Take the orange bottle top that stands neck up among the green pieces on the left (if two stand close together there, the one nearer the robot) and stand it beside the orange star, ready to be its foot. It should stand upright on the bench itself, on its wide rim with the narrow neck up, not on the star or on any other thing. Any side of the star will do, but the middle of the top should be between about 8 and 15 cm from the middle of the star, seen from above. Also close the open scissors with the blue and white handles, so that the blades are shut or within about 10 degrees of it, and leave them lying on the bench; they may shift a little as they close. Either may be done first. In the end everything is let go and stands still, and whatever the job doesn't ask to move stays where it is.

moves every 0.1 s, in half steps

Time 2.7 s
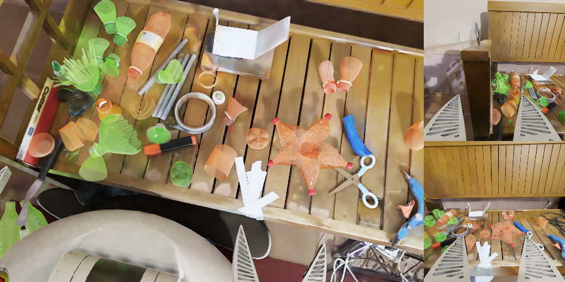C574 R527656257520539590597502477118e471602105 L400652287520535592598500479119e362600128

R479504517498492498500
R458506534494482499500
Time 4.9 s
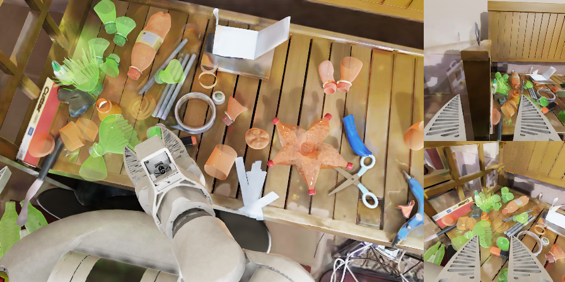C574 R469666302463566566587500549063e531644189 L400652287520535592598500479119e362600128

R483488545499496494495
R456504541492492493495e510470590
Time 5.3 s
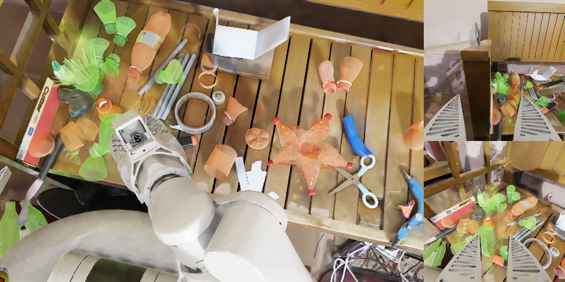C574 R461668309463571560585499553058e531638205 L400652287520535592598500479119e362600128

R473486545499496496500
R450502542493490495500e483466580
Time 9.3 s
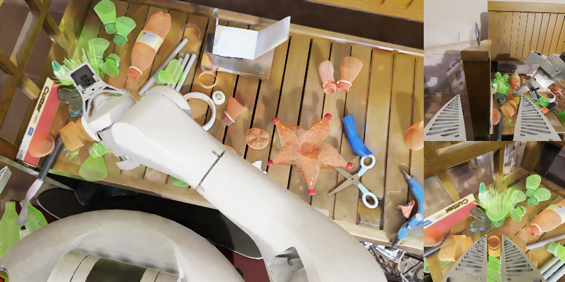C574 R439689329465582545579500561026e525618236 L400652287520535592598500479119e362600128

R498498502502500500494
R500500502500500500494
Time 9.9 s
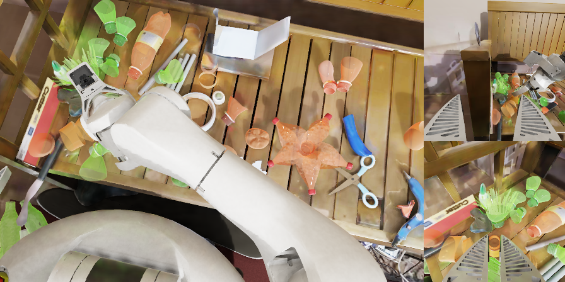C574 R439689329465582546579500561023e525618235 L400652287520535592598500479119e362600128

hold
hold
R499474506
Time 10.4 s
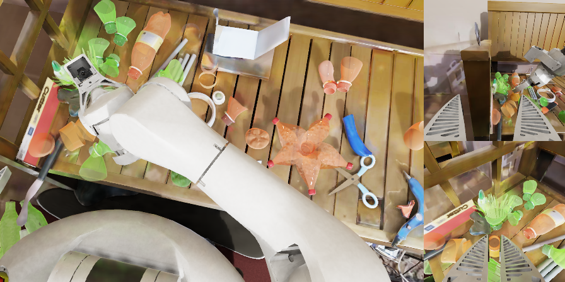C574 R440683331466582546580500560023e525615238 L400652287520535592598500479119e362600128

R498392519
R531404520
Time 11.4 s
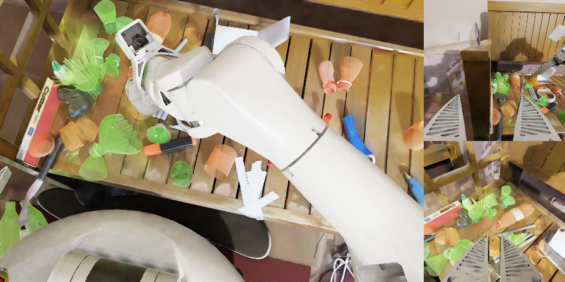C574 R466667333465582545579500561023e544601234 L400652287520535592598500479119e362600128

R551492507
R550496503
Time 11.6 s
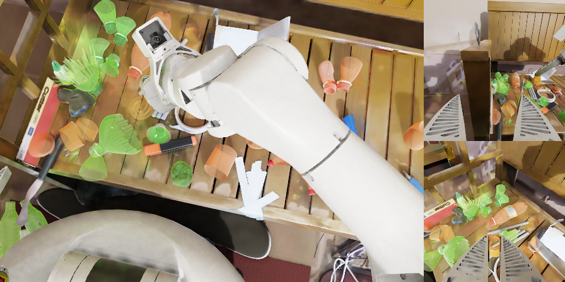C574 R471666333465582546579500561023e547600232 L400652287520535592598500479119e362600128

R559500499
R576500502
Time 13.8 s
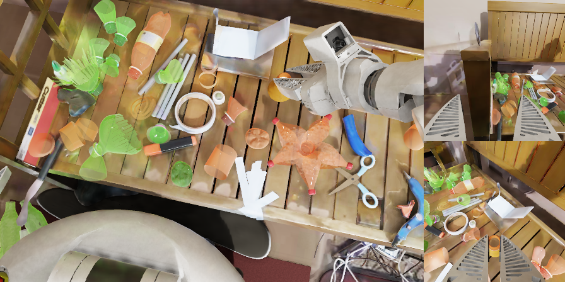C574 R535669333465582546579499561023e565593211 L400652287520535592598500479119e362600128

R544508496
R534526498
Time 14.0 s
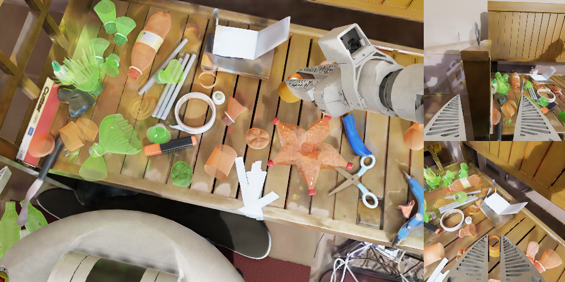C574 R540670333466582546579499561023e565593211 L400652287520535592598500479119e362600128

R538546498
R538554496
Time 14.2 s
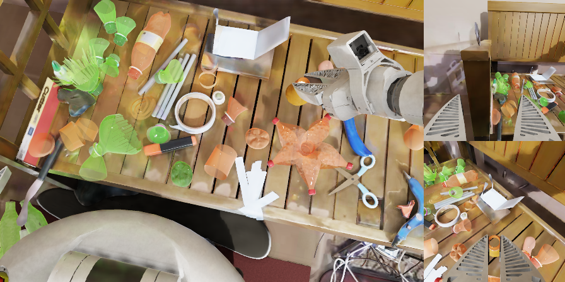C574 R545675333466582546579499561023e565595211 L400652287520535592598500479119e362600128

R518532498
R502532498
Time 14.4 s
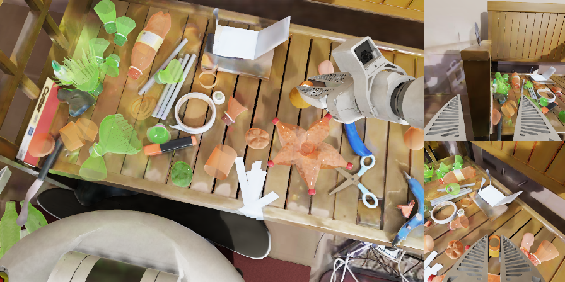C574 R546678333466582546580499561023e564596211 L400652287520535592598500479119e362600128

R496538499
R498540498
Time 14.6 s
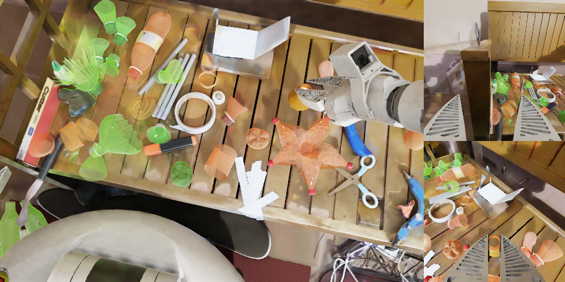C574 R546681333465582546579499561023e564598211 L400652287520535592598500479119e362600128

R496532499
R496526499
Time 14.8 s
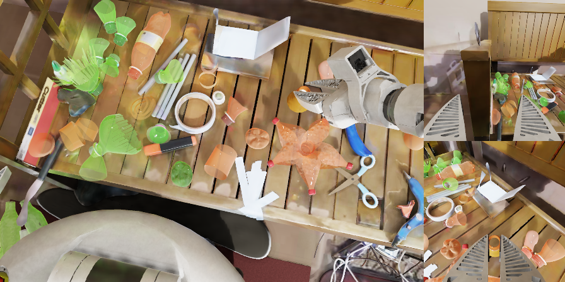C574 R546684333465582546579499561023e563599211 L400652287520535592598500479119e362600128

R498520498
R498516498
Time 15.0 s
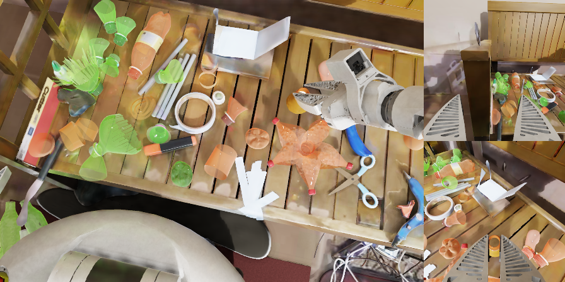C574 R546686333465582546579499561023e563599211 L400652287520535592598500479119e362600128

R498516498
R498516498
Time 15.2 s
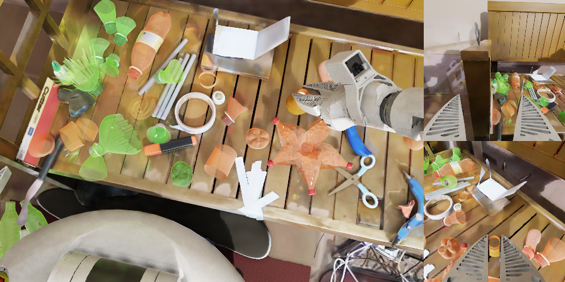C574 R546687333465582546579499561023e563600211 L400652287520535592598500479119e362600128

R498514500
R498514500
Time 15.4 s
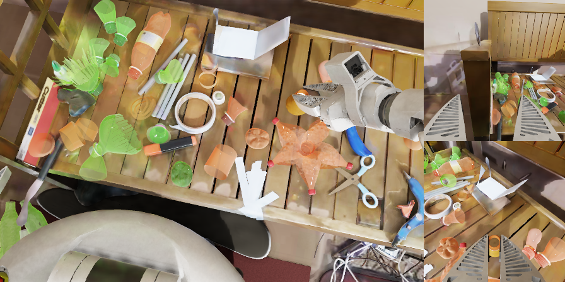C574 R546688333465582546579499561023e562600212 L400652287520535592598500479119e362600128

R496512499
R496508499
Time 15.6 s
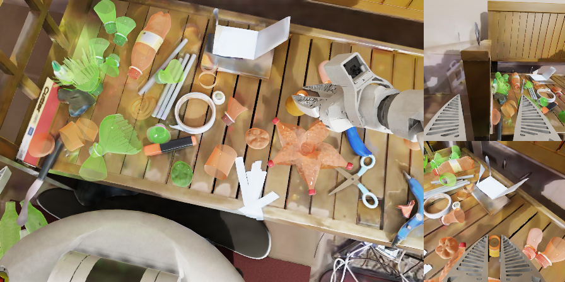C574 R546689333465582546579499561023e562601212 L400652287520535592598500479119e362600128

R498504498
hold
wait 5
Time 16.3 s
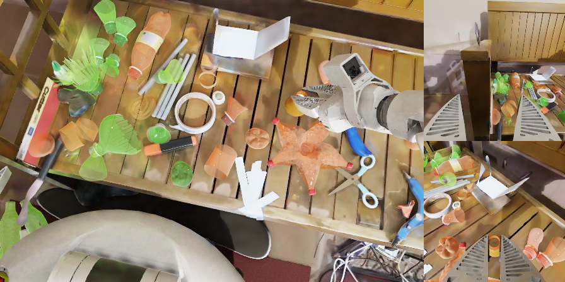C574 R546689333465582546579499561023e562601212 L400652287520535592598500479119e362600128

R498500500500500500521
R498500500500500500521
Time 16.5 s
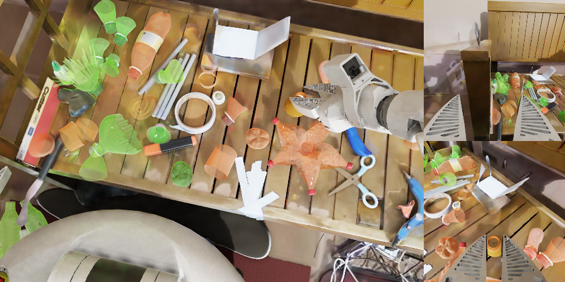C574 R546689333465582546579499561036e562601212 L400652287520535592598500479119e362600128

R500500500500500500512
hold
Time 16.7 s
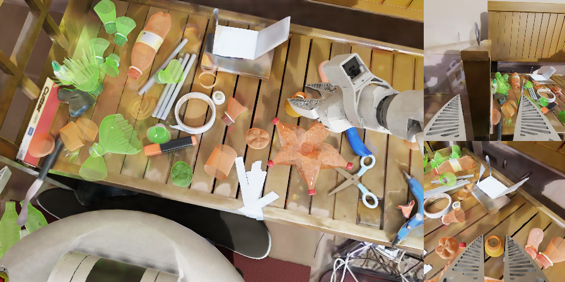C574 R546689333465582546579499561042e562601212 L400652287520535592598500479119e362600128

hold
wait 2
R503480493498500500506
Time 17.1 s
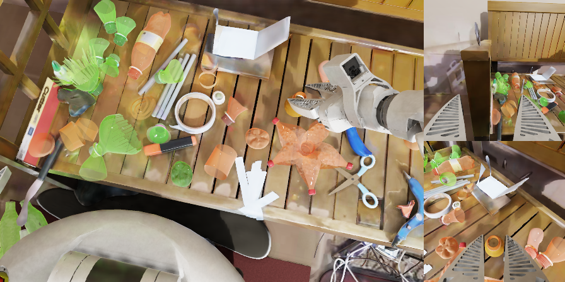C574 R546689332465582545579500561043e562600211 L400652287520535592598500479119e362600128

R508460488498500500506
R519432485500500498512
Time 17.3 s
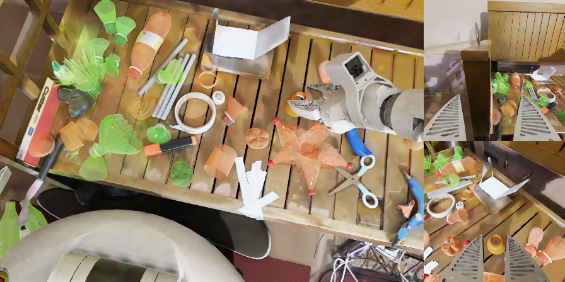C574 R546685330465583544579500562049e564599210 L400652287520535592598500479119e362600128

R525414482502502500510
R521438491504502499505
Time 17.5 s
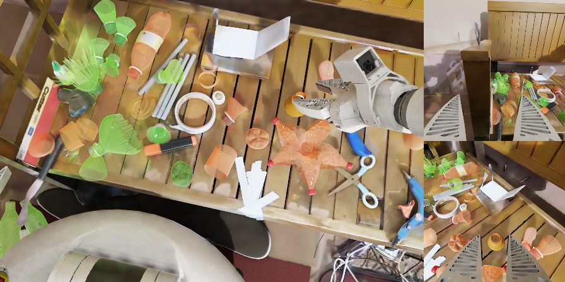C574 R548678328466583545579499561054e566596208 L400652287520535592598500479119e362600128

R510474498
R502490502
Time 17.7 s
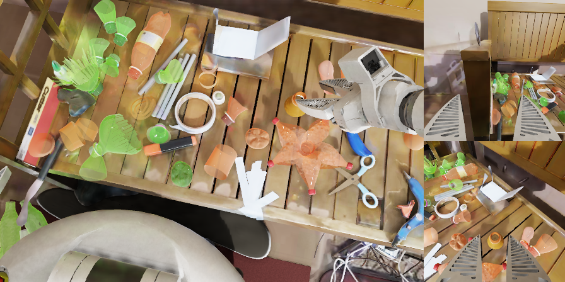C574 R549677328466582545579499561055e566595207 L400652287520535592598500479119e362600128

R503490503
R503492503
R503492503
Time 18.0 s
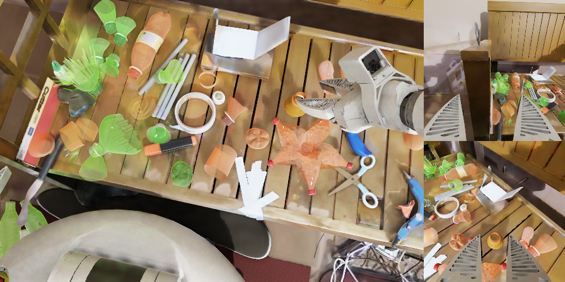C574 R549677328466582545579499561055e566595207 L400652287520535592598500479119e362600128

R501492504
R501494504
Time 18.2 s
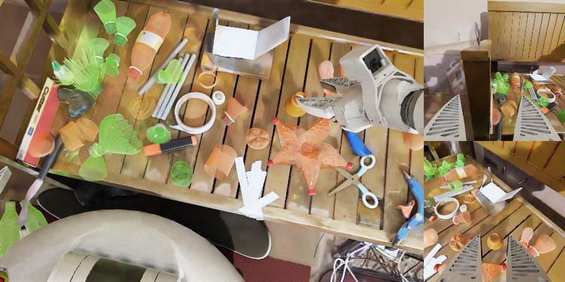C574 R549676328466582546579499561055e566595207 L400652287520535592598500479119e362600128

hold
hold
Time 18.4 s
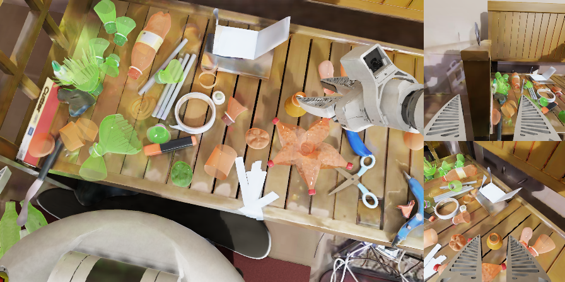C574 R549676328466582546579499561055e566595207 L400652287520535592598500479119e362600128

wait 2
R511500483498492498500
R524500468495484495500
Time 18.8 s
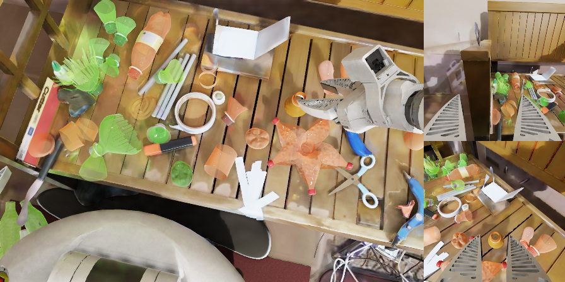C574 R550676326464583543577500564055e566594207 L400652287520535592598500479119e362600128

R543502456495476489500
R548498448495472487500
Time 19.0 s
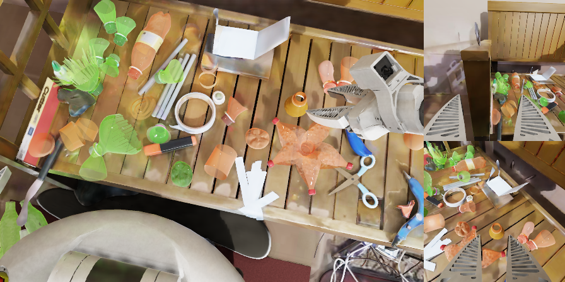C574 R554676321464585538570498571055e567593206 L400652287520535592598500479119e362600128

R537498463496480493500
R535498464496480493500
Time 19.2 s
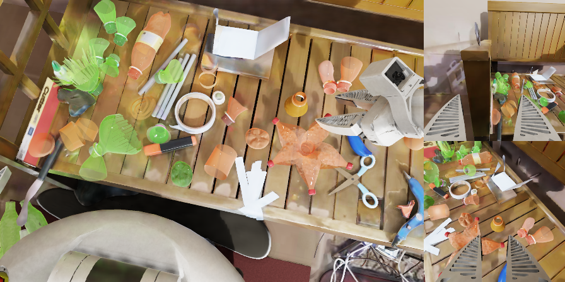C574 R557675317463587534565498576055e567592206 L400652287520535592598500479119e362600128

R544502449493472489500
R535500464496480491500
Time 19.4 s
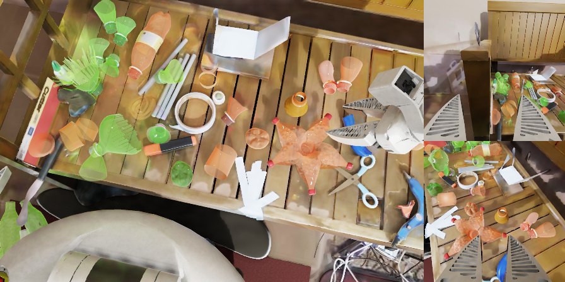C574 R561675312463589529558497581055e567592206 L400652287520535592598500479119e362600128

R533500466498480490500
R542502448493472489500
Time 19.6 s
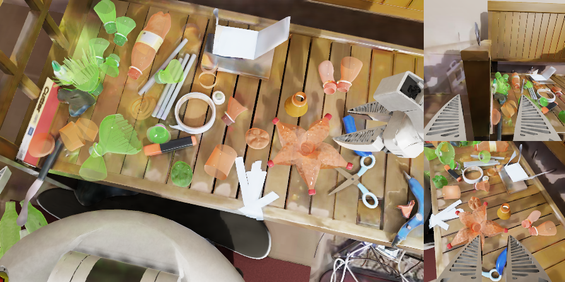C574 R565675308464590524551497586055e567591206 L400652287520535592598500479119e362600128

R536502459496480493500
R531500462496480491500
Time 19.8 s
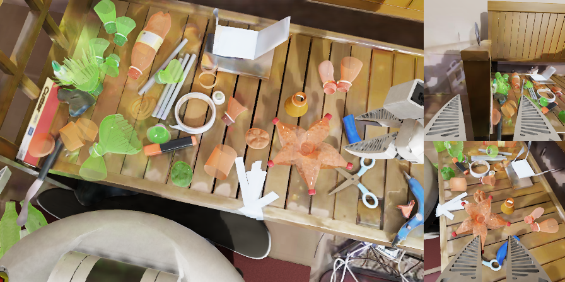C574 R568675304465591521545497589055e567591207 L400652287520535592598500479119e362600128

R543504445493472487500
R535500462496480493500
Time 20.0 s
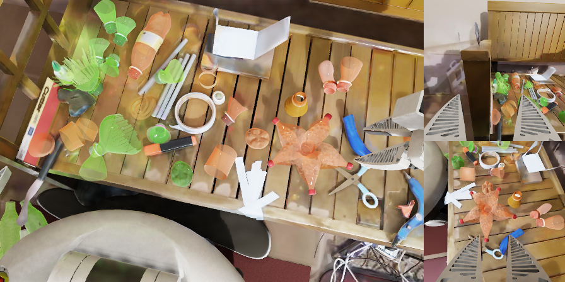C574 R572675299467593516537497593055e567590207 L400652287520535592598500479119e362600128

R530510461496478493500
R539518446493470487500
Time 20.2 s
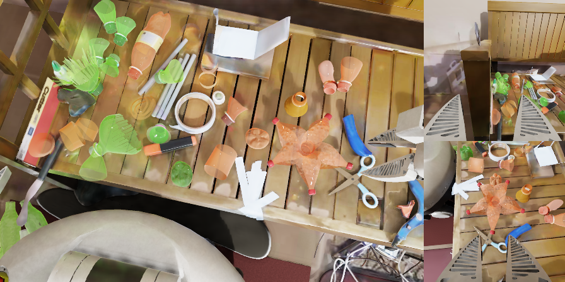C574 R575679293469594510528500596055e568589207 L400652287520535592598500479119e362600128

R526494480498480492500
R508510498501482494500
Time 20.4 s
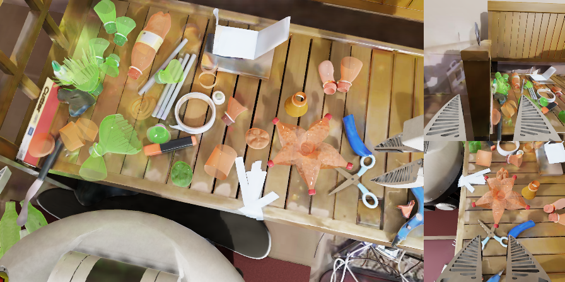C574 R577678291470595508522499598055e567587209 L400652287520535592598500479119e362600128

R501546485498478492500
R501558477496480493500
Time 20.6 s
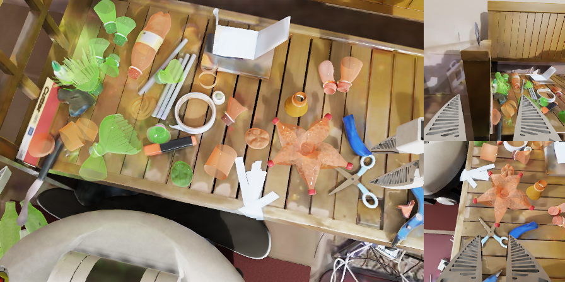C574 R578682291472596506515499599055e567588210 L400652287520535592598500479119e362600128

R496554482497488497500
R492548490498492498500
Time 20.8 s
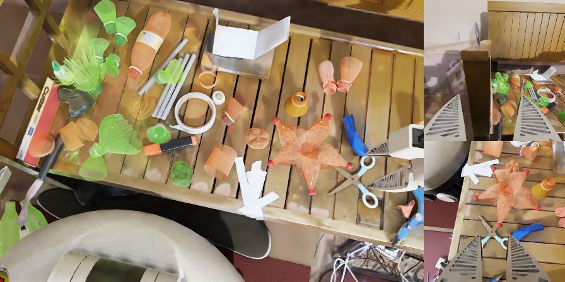C574 R577687290473596505512499599055e566590211 L400652287520535592598500479119e362600128

R492542490497494497500e495500507
R494536491497494497500e499494506
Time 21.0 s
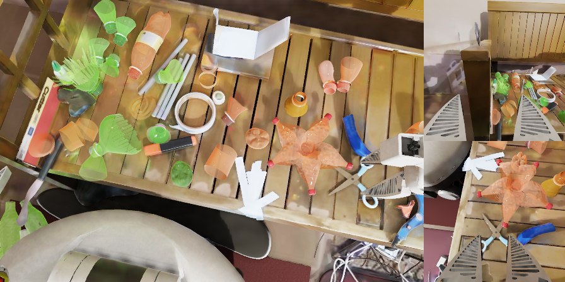C574 R577692288474597502510500599055e566590211 L400652287520535592598500479119e362600128

R492512510
R493512506
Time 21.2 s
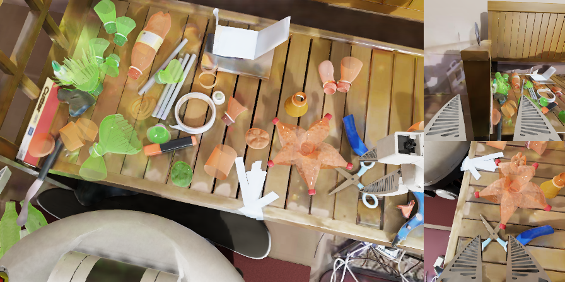C574 R576692289474597503510499600055e565590212 L400652287520535592598500479119e362600128

R493516497500496500500
R494518493
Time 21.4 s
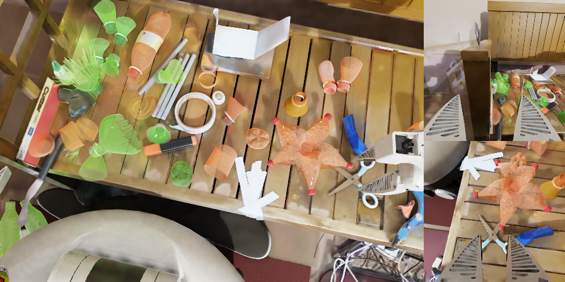C574 R575693290474597503509499600055e565590212 L400652287520535592598500479119e362600128

R496518493
R496518493
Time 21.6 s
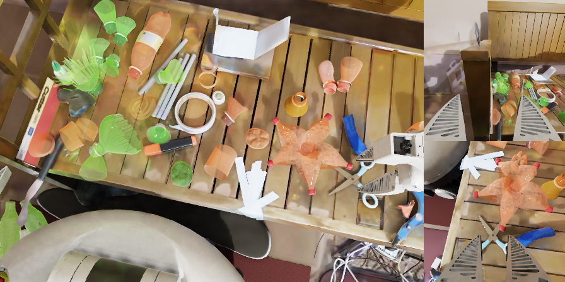C574 R575694290474597503508499600055e565591213 L400652287520535592598500479119e362600128

R496518493498496498500
R496514493e499492506
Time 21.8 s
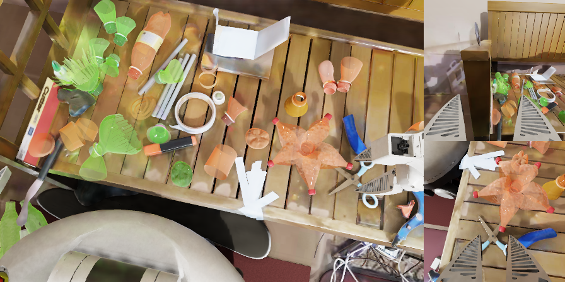C574 R575696289474597502508500600055e564591213 L400652287520535592598500479119e362600128

R499512494e500490502
R498494511
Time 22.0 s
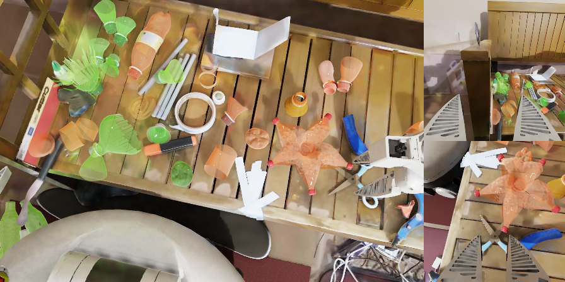C574 R575696289475597502507500600055e564590214 L400652287520535592598500479119e362600128

hold
hold
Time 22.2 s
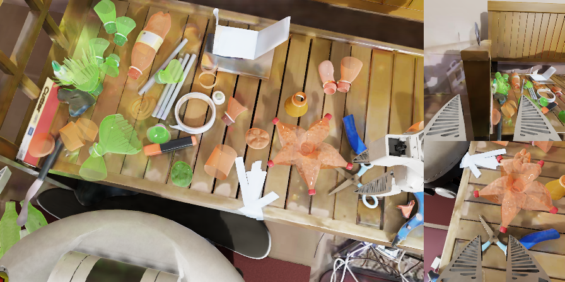C574 R575696289475597502507500600055e564590214 L400652287520535592598500479119e362600128

R501502496
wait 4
R500510498
R499520496
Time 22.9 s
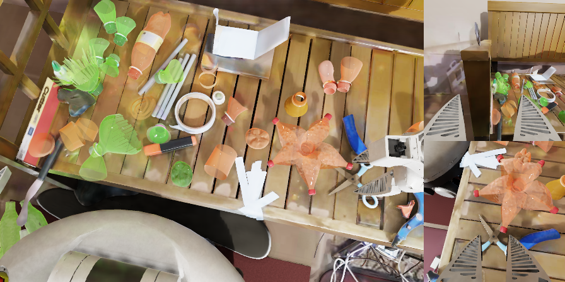C574 R575697289475597502507499600055e564590214 L400652287520535592598500479119e362600128

R499524494
R495520495
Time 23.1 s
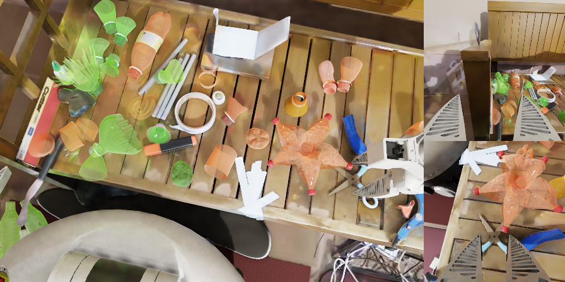C574 R575699289475597502507499600055e564591214 L400652287520535592598500479119e362600128

R503512497
R511506495
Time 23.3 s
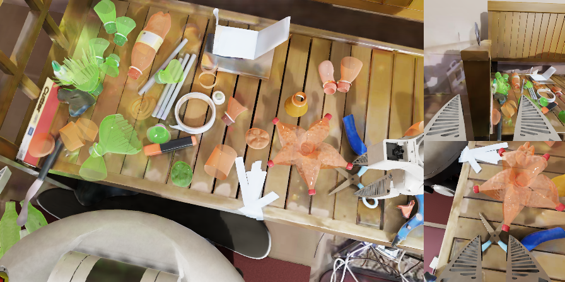C574 R576700289475597502507500600055e563592215 L400652287520535592598500479119e362600128

R515504493e495504505
R516502488
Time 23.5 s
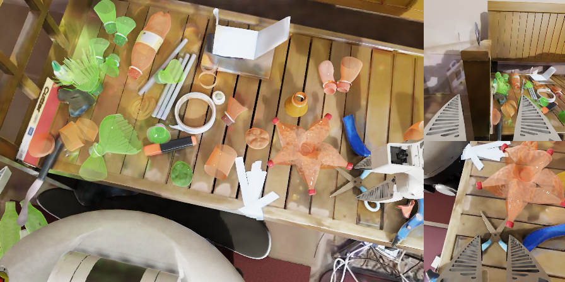C574 R578701287475597501507500600055e563593215 L400652287520535592598500479119e362600128

R520496498
R517498492
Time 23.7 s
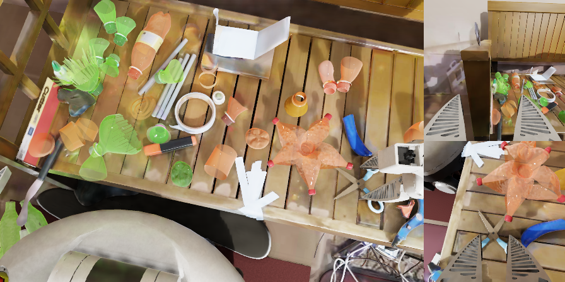C574 R580700287475597502507499600055e562594216 L400652287520535592598500479119e362600128

R515504486e496512501
R517504486
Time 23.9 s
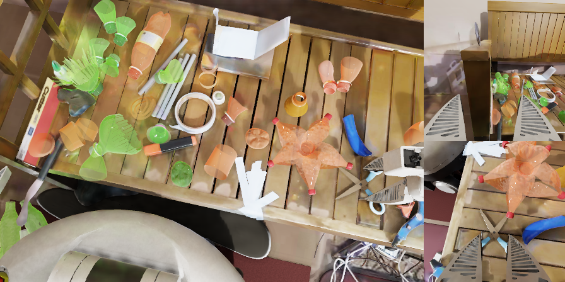C574 R582700286475597503507499600055e561595216 L400652287520535592598500479119e362600128

R510496492
R499490496e513482487
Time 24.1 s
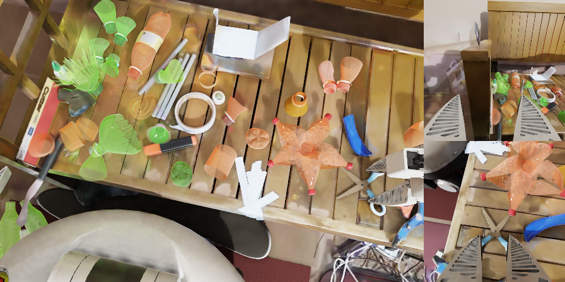C574 R583699284475597502507500600055e561595217 L400652287520535592598500479119e362600128

R500480498500502490518e540432458
R500470508502500479517e548410446
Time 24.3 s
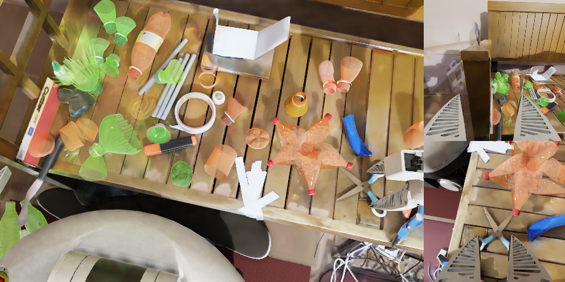C574 R583699283478598500506502600066e564589214 L400652287520535592598500479119e362600128

R511474512503502477533e537424453
R518480515503502479526e519450473
